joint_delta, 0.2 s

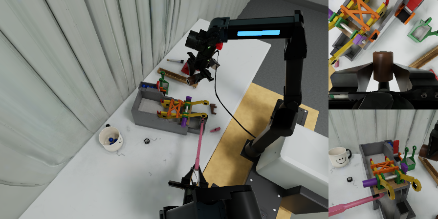R joints 14 114 100 -64 -8 136, 410 -115 200, 13 21 -97, 87 -49 0, 38. L joints 37 108 38 -73 69 -38, 204 212 167, 35 -91 -23, -92 -37 8, 14. Camera 192 420 874, 30 -42 -86, -83 -56 -1

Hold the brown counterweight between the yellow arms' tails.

R543485551395486409462 L500500500500500500486
